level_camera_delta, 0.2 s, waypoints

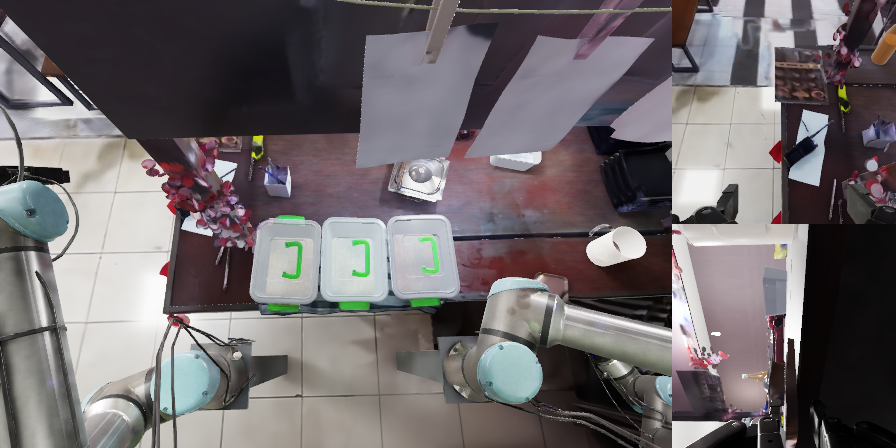R 700 1092 132, -54 0 84, 0 100 0, 28. L -545 571 305, 0 89 46, 100 -1 3, 87. Camera 1094, 0 94 35, 100 0 0

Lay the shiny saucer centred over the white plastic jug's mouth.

R497500504500500500499 L500500500500500500501
